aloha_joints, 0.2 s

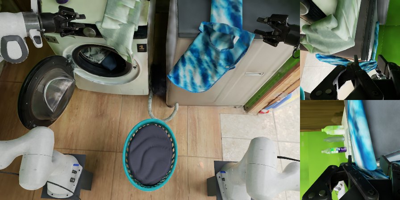R joints 78 -84 -60 -132 -28 142 -125, 529 -426 972, 53 82 -24, -15 -19 -97, 57. L joints -86 -72 58 -132 28 146 118, 524 299 970, 43 -83 -34, 16 -30 94, 42. Camera -146 -19 1693, 41 2 -91, 5 -100 0
[-1.510, -1.254, 1.016, -2.302, 0.481, 2.541, 2.053, 0.48, 1.361, -1.470, -1.040, -2.304, -0.494, 2.486, -2.176, 0.65]

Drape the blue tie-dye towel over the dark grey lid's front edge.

[-1.510, -1.254, 1.016, -2.302, 0.481, 2.541, 2.053, 0.48, 1.277, -1.535, -1.005, -2.330, -0.458, 2.392, -2.204, 0.64]
